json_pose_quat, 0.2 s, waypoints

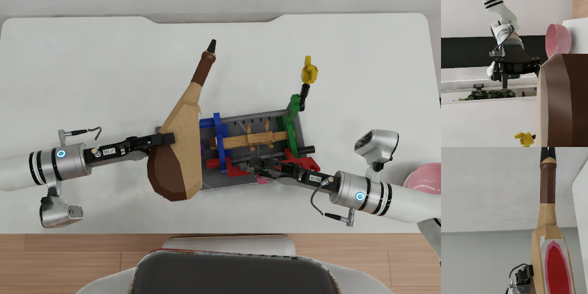R 239 -52 278, 27 96 -1, 0 -1 -100, 57. L 286 110 267, 22 -96 -15, 1 16 -99, 50. Camera 145 3 861, 22 1 -98, -2 -100 -2
{"right": {"position": [0.239, -0.052, 0.278], "rotation": [0.698, -0.703, 0.096, -0.097], "gripper": 0.057}, "left": {"position": [0.286, 0.110, 0.267], "rotation": [0.089, -0.068, 0.756, -0.645], "gripper": 0.050}}

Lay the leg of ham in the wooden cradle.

{"right": {"gripper": 0.059}, "left": {"position": [0.284, 0.089, 0.273], "rotation": [0.077, -0.067, 0.734, -0.671], "gripper": 0.007}}
